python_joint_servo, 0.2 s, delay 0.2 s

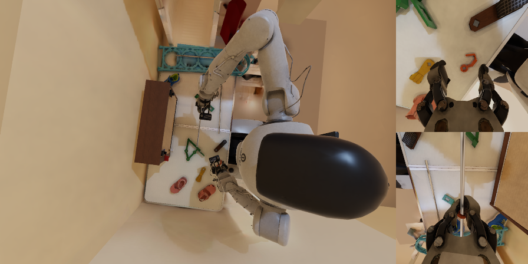R joints 54 -46 -86 -118 -31 -20 2, 322 -237 198, 8 40 -91, 100 2 9, 7. L joints 116 -69 -65 -125 91 -32 -63, 161 116 58, 16 -30 -94, -89 -46 0, 72. Camera 323 -55 1189, 1 -4 -100, -99 -12 0
right.servo_j([0.947, -0.802, -1.502, -2.062, -0.542, -0.357, 0.043])
right.gripper.move(0.007)
left.servo_j([2.017, -1.202, -1.143, -2.181, 1.581, -0.553, -1.105])
left.gripper.move(0.072)

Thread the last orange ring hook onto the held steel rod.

right.servo_j([0.947, -0.802, -1.501, -2.062, -0.541, -0.358, 0.039])
right.gripper.move(0.000)
left.servo_j([2.105, -1.224, -1.149, -2.141, 1.660, -0.421, -0.957])
left.gripper.move(0.071)
